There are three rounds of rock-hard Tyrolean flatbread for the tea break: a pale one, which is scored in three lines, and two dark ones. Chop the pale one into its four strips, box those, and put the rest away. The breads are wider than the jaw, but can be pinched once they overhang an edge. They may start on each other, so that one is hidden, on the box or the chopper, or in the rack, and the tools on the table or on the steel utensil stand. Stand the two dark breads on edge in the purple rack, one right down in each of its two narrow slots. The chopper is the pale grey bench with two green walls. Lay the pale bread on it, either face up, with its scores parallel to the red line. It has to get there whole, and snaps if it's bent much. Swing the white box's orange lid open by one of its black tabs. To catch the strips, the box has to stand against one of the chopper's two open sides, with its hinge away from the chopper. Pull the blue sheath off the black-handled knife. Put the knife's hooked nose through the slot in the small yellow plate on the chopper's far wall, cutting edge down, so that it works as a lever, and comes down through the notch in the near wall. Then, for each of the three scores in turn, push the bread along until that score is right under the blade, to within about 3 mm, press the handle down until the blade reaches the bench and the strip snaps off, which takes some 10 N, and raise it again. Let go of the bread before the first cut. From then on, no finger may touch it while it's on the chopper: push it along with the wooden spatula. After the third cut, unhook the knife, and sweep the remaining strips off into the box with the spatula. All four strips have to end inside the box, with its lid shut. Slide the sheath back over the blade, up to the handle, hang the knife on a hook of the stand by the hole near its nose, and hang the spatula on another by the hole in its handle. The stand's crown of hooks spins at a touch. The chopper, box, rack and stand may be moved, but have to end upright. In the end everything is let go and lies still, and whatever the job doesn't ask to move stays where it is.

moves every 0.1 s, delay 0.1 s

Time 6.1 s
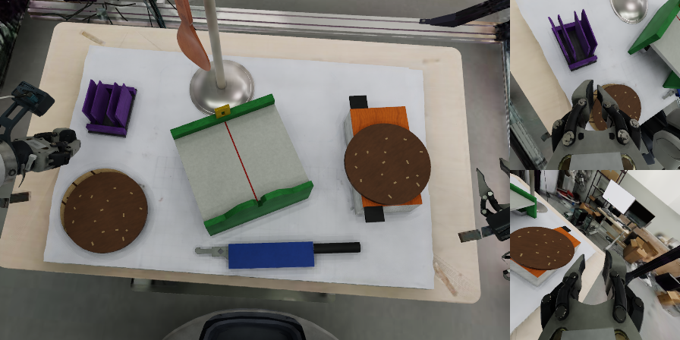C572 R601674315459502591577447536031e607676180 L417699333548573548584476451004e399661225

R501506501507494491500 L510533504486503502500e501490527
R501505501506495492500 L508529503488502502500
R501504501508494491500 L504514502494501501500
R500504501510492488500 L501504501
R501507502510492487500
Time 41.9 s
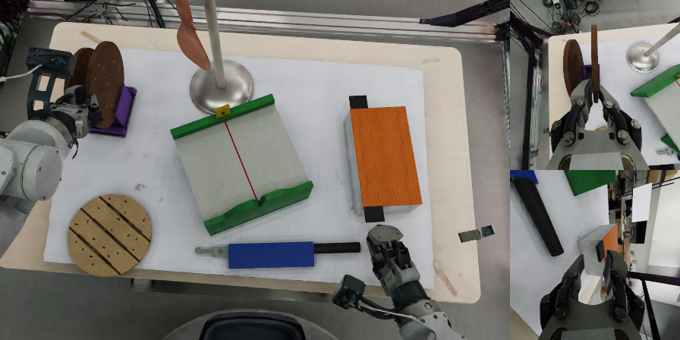C572 R559705291471532590515408537034e623658176 L426680348512563576599500485009e385640229

L500509500
L500508500
L500508500
L500509499
L500507499
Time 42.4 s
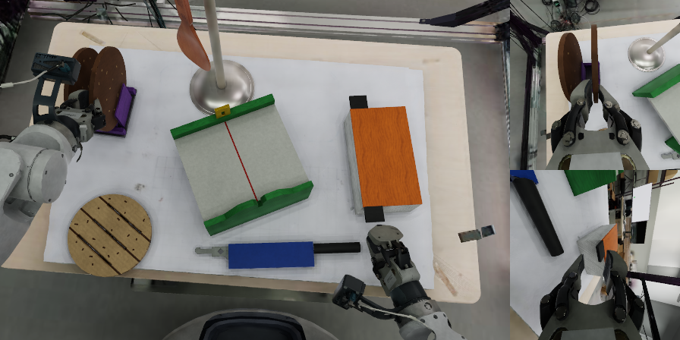C572 R559705291471532590515408537034e623658176 L426685348512563576599500485009e386641229

L500504499
hold
L500500500500501500516
L500500500500501500516
L499500500500500500513
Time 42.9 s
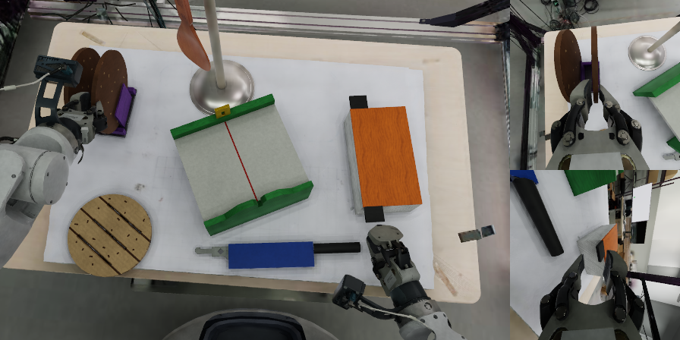C572 R559705291471532590515408537034e623658176 L427686348512564576599500484016e386641229

hold
hold
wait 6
L499493487498499498500
L497486474497499496500
L497486478
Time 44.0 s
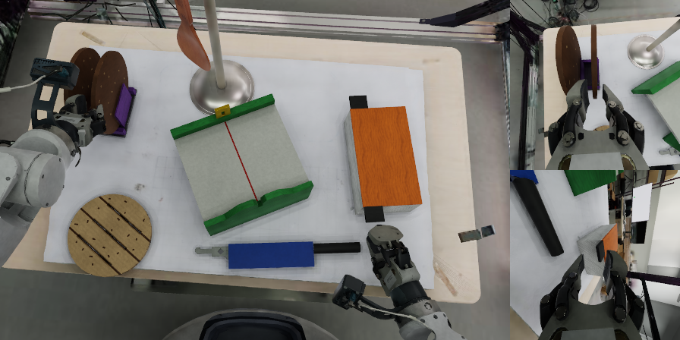C572 R559705291471532590515408537034e623658176 L426684345513565575599497485024e384640227

L500505483496499493526
L503522483491498486526
L500529483489497484517
L500527484490497484500
L500527484490497484500
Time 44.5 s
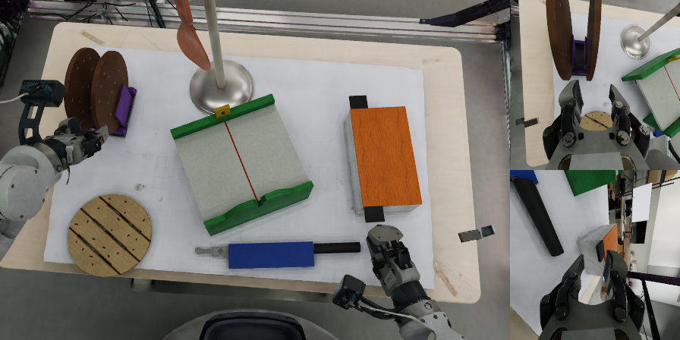C572 R559705291471532590515408537035e623658176 L426690335525570567596476489049e382637221

L500527484490496484500
L500526485490497485500
L500522487492498487500e506514494
L499518490494498490500e506513495
L500510494496498494500
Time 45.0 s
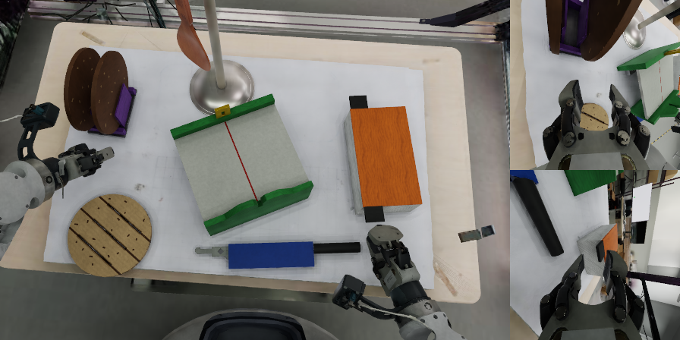C572 R559705291471532590515408537035e623658176 L427702328541572557587451500050e383642217

L500508495497499495500
L501508495497499495500
L501510494496499495500
L502508495497500495500
L501507496497500496500
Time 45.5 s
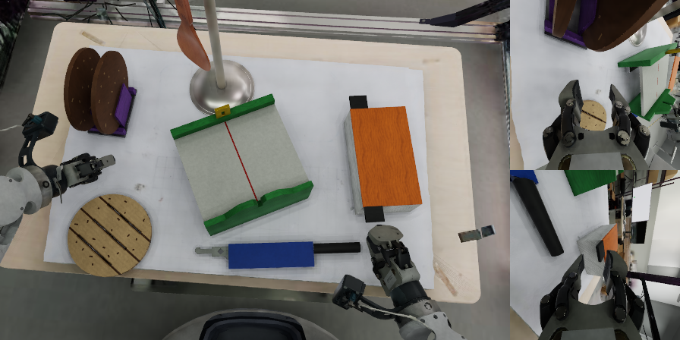C572 R559705291471532590515408537035e623658176 L427706326546571553582443505050e384645216

L501507495497499496500
L502506496497499496500
L501505496498500497500
L501502498
L501501499
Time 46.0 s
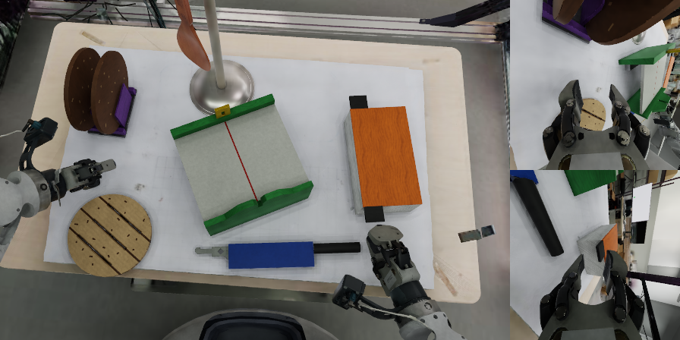C572 R559705291471532590515408537035e623658176 L427709324550570551578439508050e385646216

hold
hold
L502500500
L502500500
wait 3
L501512499
L500523499
L500520499
L499510500
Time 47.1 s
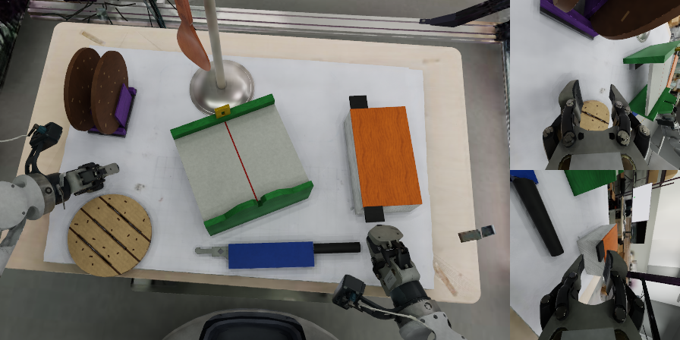C572 R559705291471532590515408537035e623658176 L427715323550570550578438508050e387648216

L500503499
L501501495
L504500488
L504499486
L503499486
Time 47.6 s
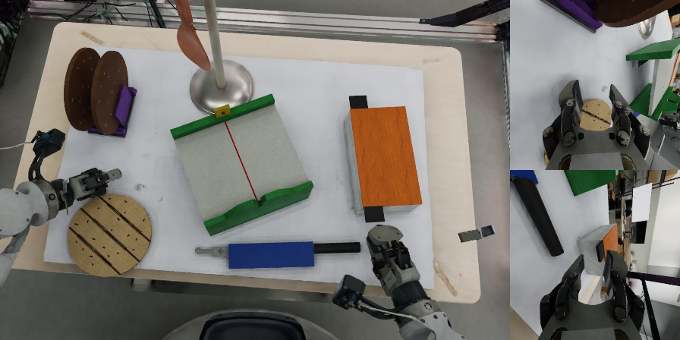C572 R559705291471532590515408537035e623658176 L428716321551570551578438508050e386648214

L501500492
L501500494
L501499493
L502499492
L502499493
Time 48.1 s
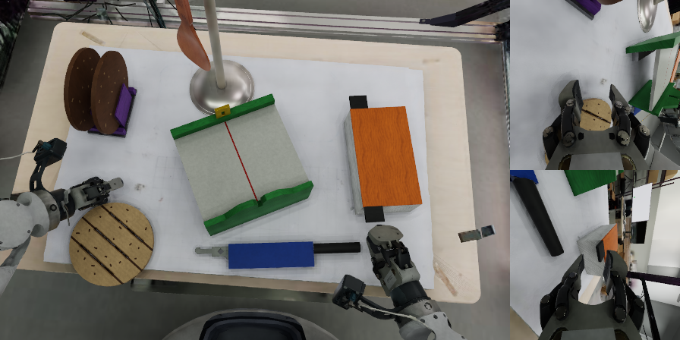C572 R559705291471532590515408537035e623658176 L429716316551570551578438508050e385646211

L502500493
L501500493
L500500495
hold
hold
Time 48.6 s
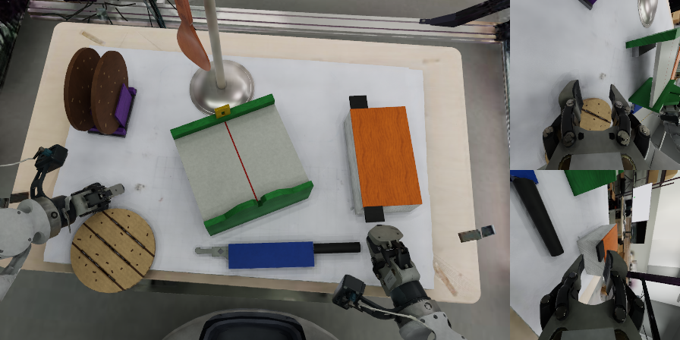C572 R559705291471532590515408537035e623658176 L430716313551570551578438508050e384644208

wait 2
R500500508 L499487503
R499500516 L498474505
R499499518 L495479490502498496481
R498499515 L493491473503497491481
R498499514 L491501461502496489487
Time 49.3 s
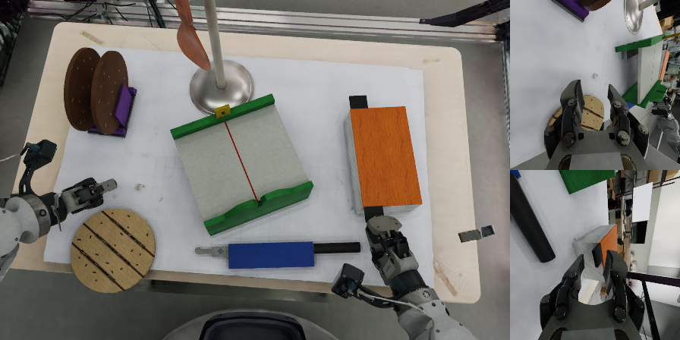C572 R559705297471532590514408537035e621662178 L429708312553566553575434508039e382640205

R499499509 L492501476501497494500
R500494504499501505500 L493500476501497494500
R500490500498502510500 L493495471504496490500
R501485500498504512500 L490499463503495489500e515502458
R501490500499503508500 L492501476501497493500
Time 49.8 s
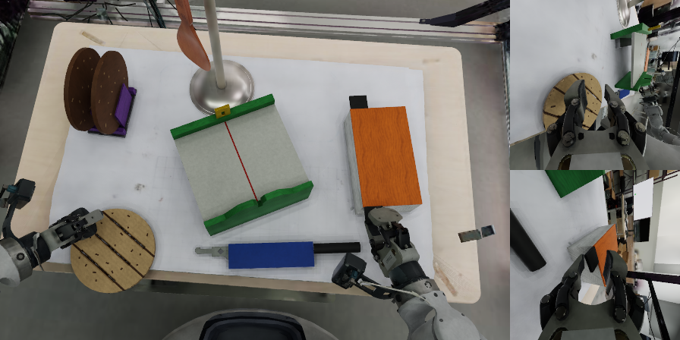C572 R559703300471531590524411539035e620664179 L425707297560554559562422509031e384637189

R502489501499503508500 L493499477502497493500
R503487501498504511500 L492497471504496490500
R503483501499504512500 L490501462502494489500
R502489501500502507500 L492502477501496494500
R503489501499503507500 L493504478501497493500
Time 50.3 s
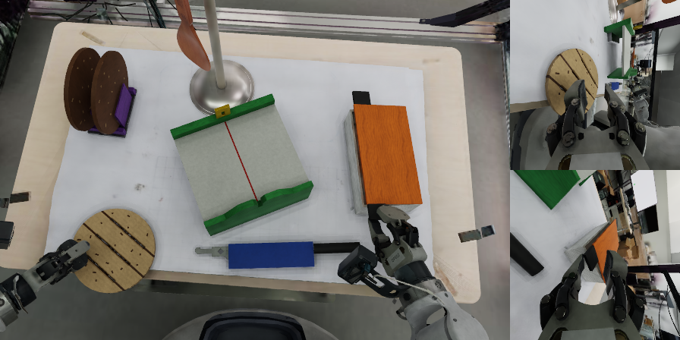C572 R560698299471530591541418540035e619663176 L421706283563542566548413509031e390638175

R505487501498505512500 L493504471503496490500
R505485502499505512500 L491510466502494490500
R507485502498505512500 L492513467503493488500
R509483502497506514500 L492516468504493487500
R508485501499504511500 L494516474502495490500e520518490
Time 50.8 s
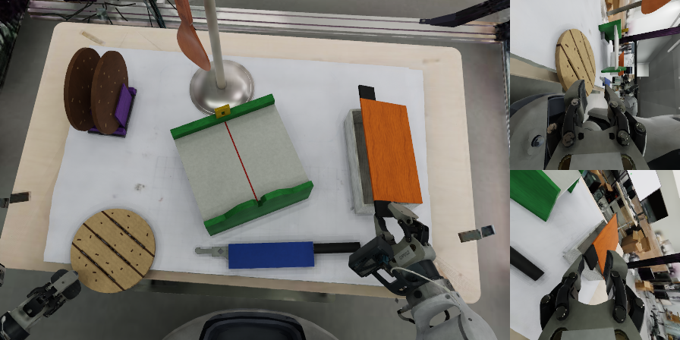C572 R562693300472528592560430539035e618663173 L418708269563524573530405506031e396640168

R510486501498505513500 L495517484503494489500e522526497
R513485501497507517500 L493517491506491485500
R515484502497508517500 L495524497505491484500
R517485502496508517500 L497527505504491484500e525542520
R518486502496508517500 L499517506502495491500e525532512
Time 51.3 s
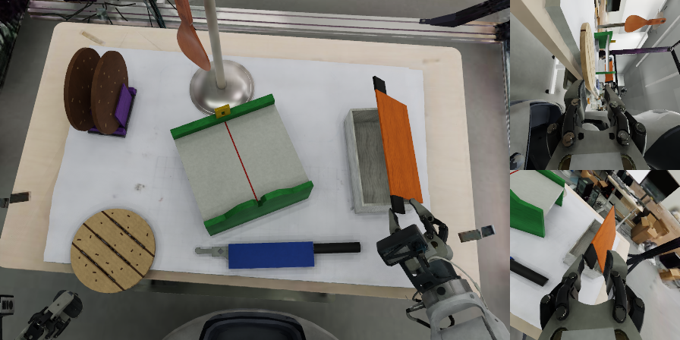C572 R568687300475526593581453535035e615664168 L415717263557503582505400501031e405652168

R519487502496508517500 L499506504501497498500
R519490502496508517500 L497499502
R520491503496509517500
R521493502496509517500 Le510507500
R521493502496508517500 Le512508500
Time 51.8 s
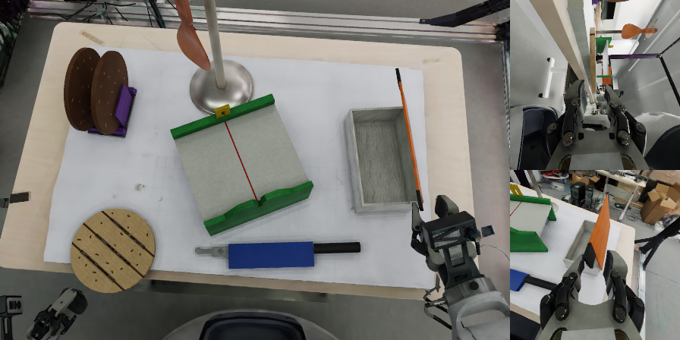C572 R577683301480527594596486524035e609667164 L414720264554500584500400500031e411659171

R522495503496508516500 L499499502
R523498503495509516500
R523500503495509517500
R523501503495509517500
R515500502497506509465 Le506504501
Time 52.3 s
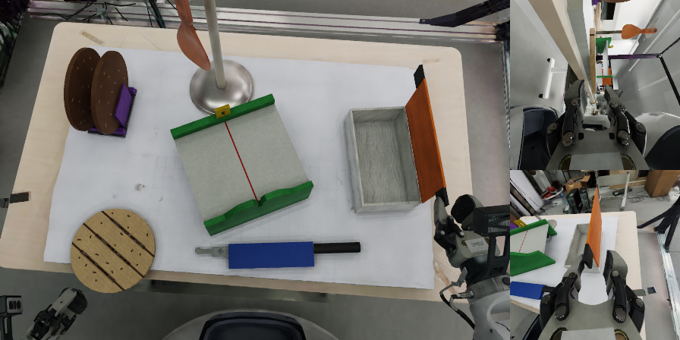C572 R587682301484530594598519510035e603670163 L414720264554500584500400499031e414661171

R507498501500503502465 Le505504501
R501499500501501500478
R501499500500500500495
R501498500500500500495
R500499500500500500495
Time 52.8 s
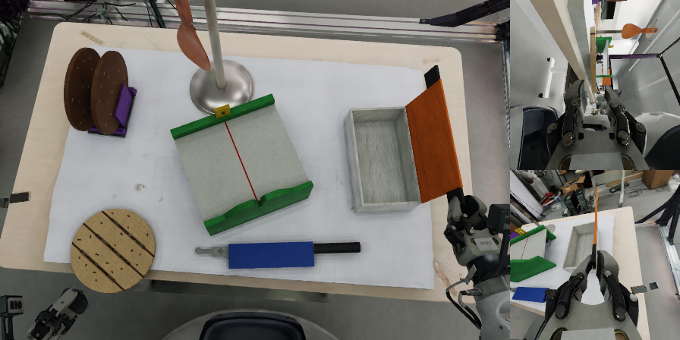C572 R589682302486531594597524506006e602671164 L415720264554500584500400500031e415662170

hold
hold
R490498509501496499495
R480498518501491499495
R475499521500489500495
R475499521500489500495e509509530
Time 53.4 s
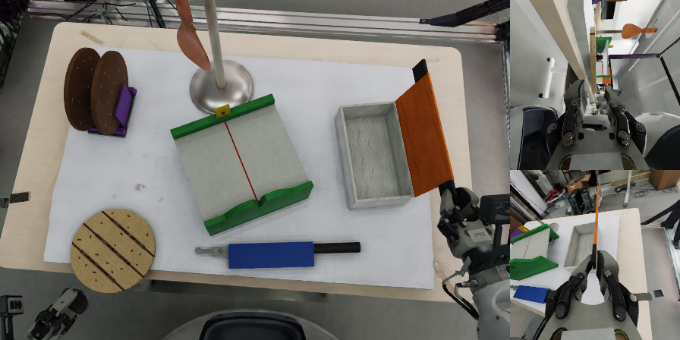C572 R585682306480531593596523513007e605673169 L415720264554500584500400499031e415662171

R475499522500489500495e507508531
R474499522501489501495
R475499521501489500495
R478499519500491500495 Le505504501
R485498513500494500495 Le505504501
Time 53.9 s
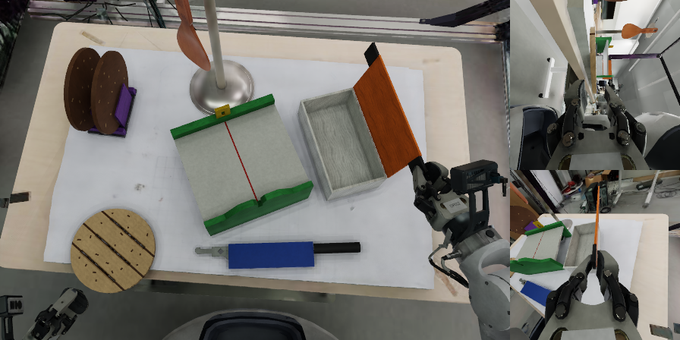C572 R573682317463530588592524531007e609676184 L415720264554500584500400499031e415662171

R487499510500495500495
R487499509500495500495
R488499508500495500495
R490499507501496500495
R492499506501497500495
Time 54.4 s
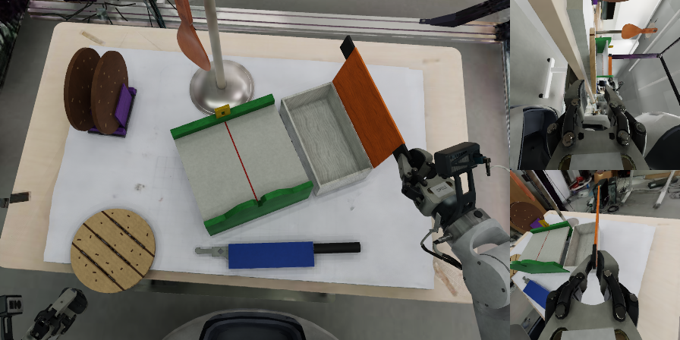C572 R567682322456531584589523538007e610677192 L414720264554500584500400499031e416663171

R492499502
R492499499
R491499498500499501495
R491499498
R493499498
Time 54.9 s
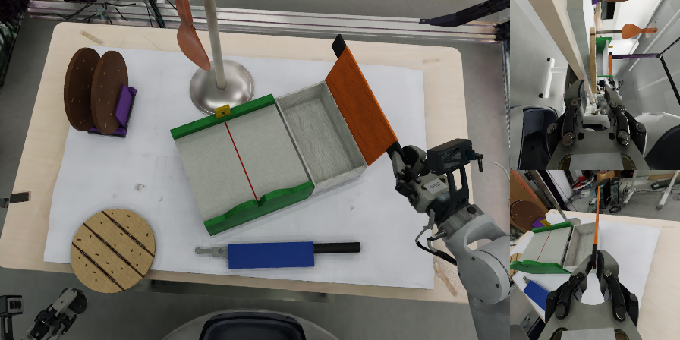C572 R564682322454531584589523540007e609677194 L414720264554500584500400499031e416663171

R496499499
R497499499500499500517
R497499499500499500517
R498499499500499500513
R498499499
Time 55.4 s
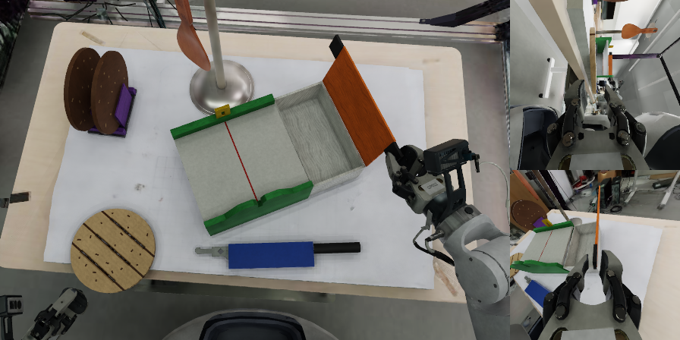C572 R563682322454531583588523540020e609678193 L414720264554500584500400499031e416663171

hold
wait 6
R503500495
R505500490
R507500489
R506500491
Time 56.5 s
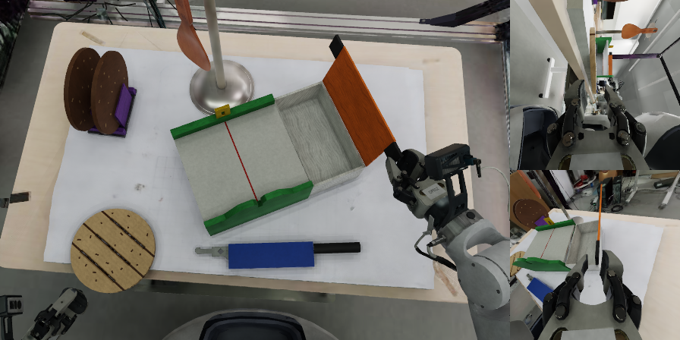C572 R563682319453531583588524541021e610677191 L414720264554500584500400499031e416663171

R505500493
R504500493
R504500493
R505500493
R504499495
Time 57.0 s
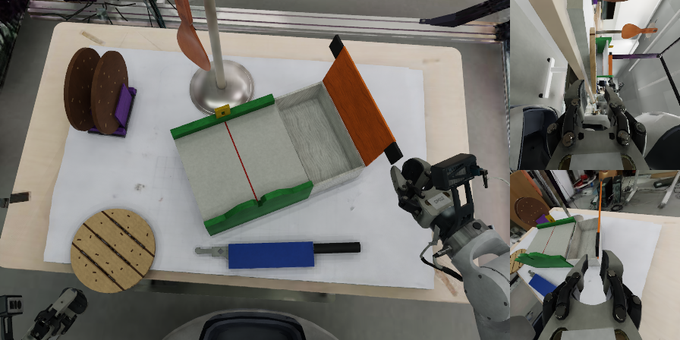C572 R565682316453531583588524541021e611676187 L414720264554500584500400499031e416663171

R502499498
hold
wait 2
L503500505
L506500510
L506498512
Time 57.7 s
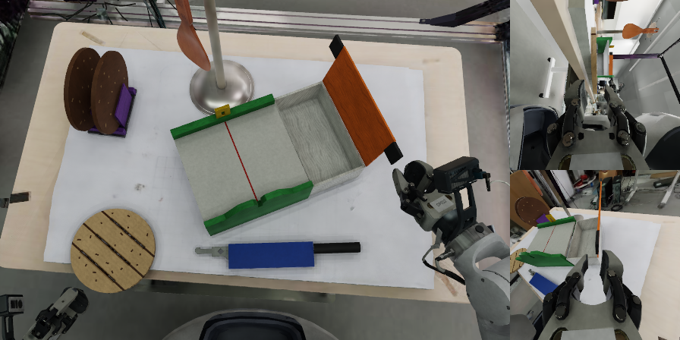C572 R566682315453531583588523541021e611675186 L415720265554500584500400500031e417663171

L504498507
L503499506
L504500506
L504499508
L504499507
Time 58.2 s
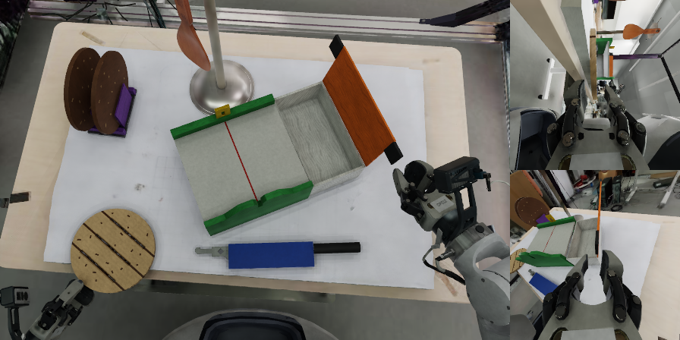C572 R566682315453531583588523541021e611675186 L417720268554500584500400500031e417664172

L504498507e507506504
L503499506e507506504
L500498504501500499469
L499498502501500500469
L499499501500500500482
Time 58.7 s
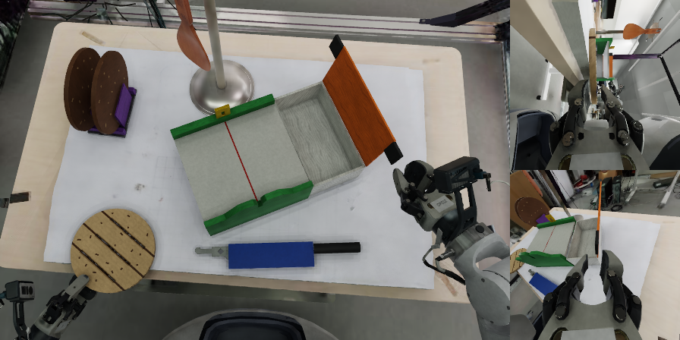C572 R566682315453531583588523541021e611675186 L419720271554499584500400499014e419666173

L499499501500500500491
L499499501500500500491
L499499501500500500491
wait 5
L505485506501502500491
L511470513502504499491
L519463523503508499491
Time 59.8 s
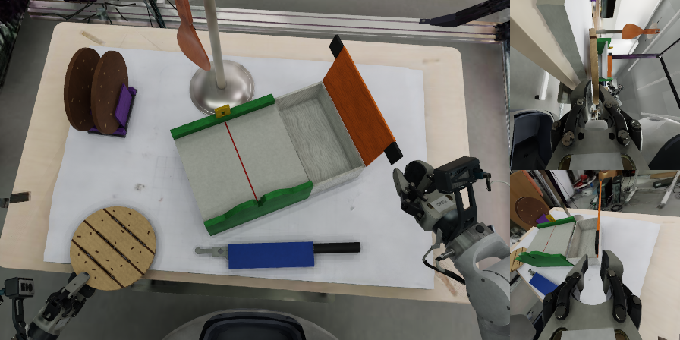C572 R566682315453531583588523541021e611675186 L420716273556499583499400499010e418665173

L525463530504510499491
L529464535504510499491
L531467537503509498491
L528474532502507499491
L525480527501505499491
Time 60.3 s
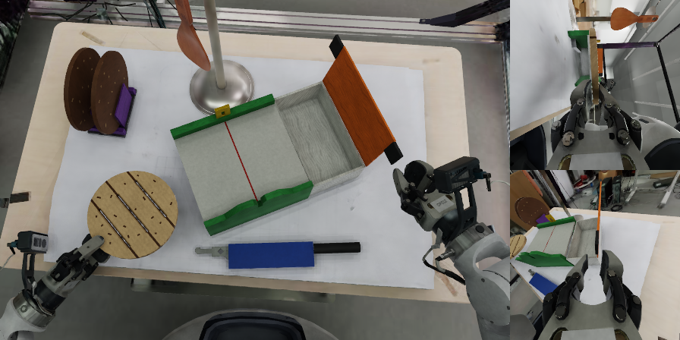C572 R566682315453531583588523541021e611675186 L433699288567494574495400496010e415666177

L523484525501504499491
L515490516501503500491
L517493515501505500491
L524495519499506501491
L529493523500507501491
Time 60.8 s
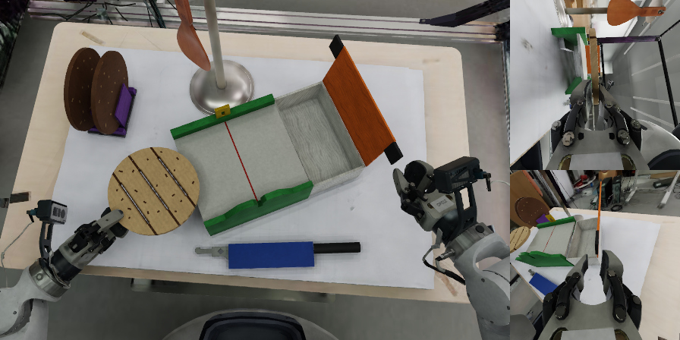C572 R566682315453531583588523541021e611675186 L443694299572493569494400496010e413668184

L530495521500509501491
L531499521499510502491
L530501519500509502491
L520500512500506501491
L516501510499505501491
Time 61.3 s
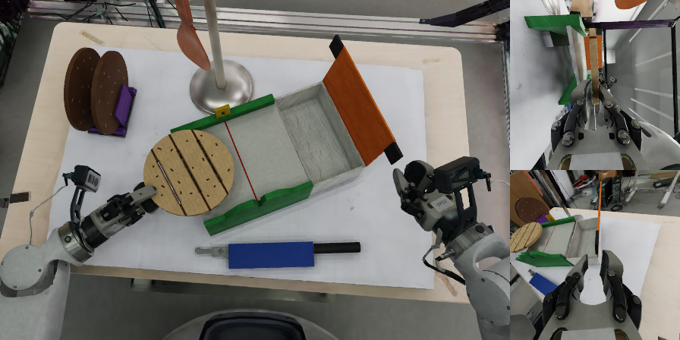C572 R566682315453531583588523541021e611675186 L457692309582496558496400498010e413672197

L516502509499506501491
L516501509500505501491
L513502508500504501491
L510501506500503501491
L508501505500503501491
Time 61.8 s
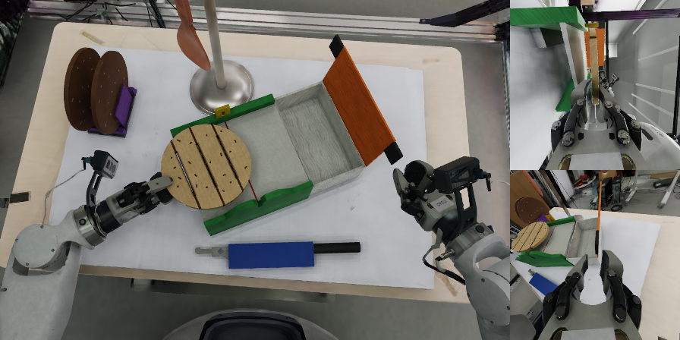C572 R566682315453531583588523541021e611675186 L464693313586498551498400499010e413673205

L508501504
L507501503500502500491
L507501503500502500491
L507501504499503501491
L505501502
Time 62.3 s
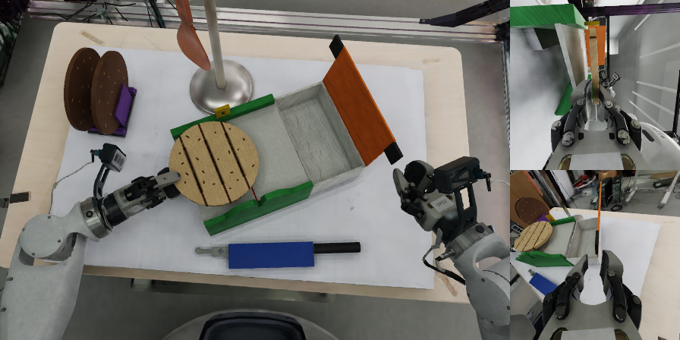C572 R566682315453531583588523541021e611675186 L468693315588499548499400499010e414674208

L502500501e504502501
Le504502499
hold
hold
hold
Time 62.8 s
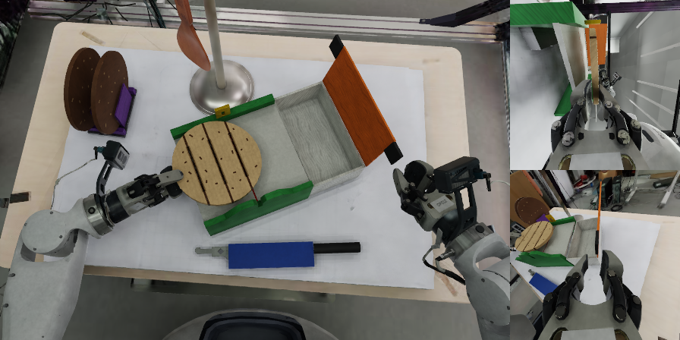C572 R566682315453531583588523541021e611675186 L469693315588499547499400500010e415674209

hold
L500506498
L500511497
L500512497
L501507498
L501505499
L501506500
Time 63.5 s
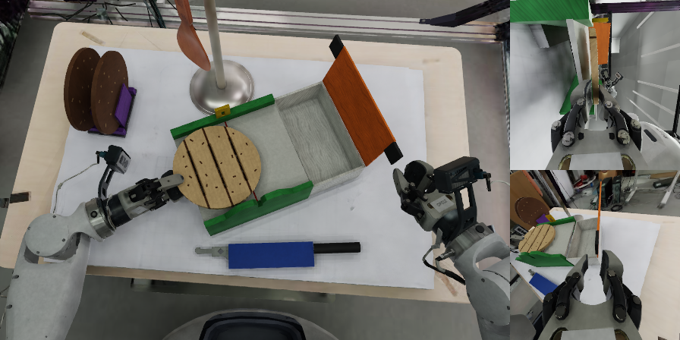C572 R566682315453531583588523541021e611675186 L468697314588500547499400500010e416675210

L501507499
L501507499
L501508500
L501505500
hold
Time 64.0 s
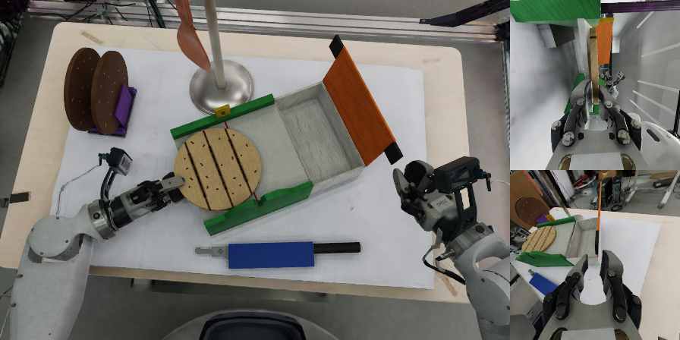C572 R566682315453531583588523541021e611675186 L468700314588499547499400500010e416675210

L501500499501500500517
L501500499501500500517
L500500499500500500514
L500501500
hold
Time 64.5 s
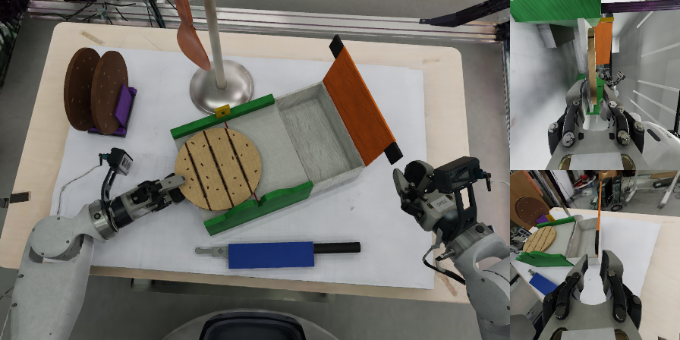C572 R566682315453531583588523541021e611675186 L469700314588499547499400499025e416675210

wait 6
L489500489501501501500
L478499479502501502500
L477500482502501502500
L497499478506504505540
L513498472510507509540
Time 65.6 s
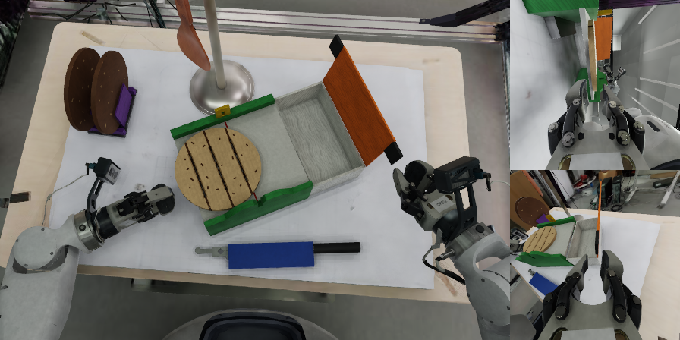C572 R566682315453531583588523541021e611675186 L463700308590500544502400496032e413673206

L512499478507505506532
L512498478508505506513
L516498472510507509505e492493483
L513497478507506506500e492493487
L513498477508506507500
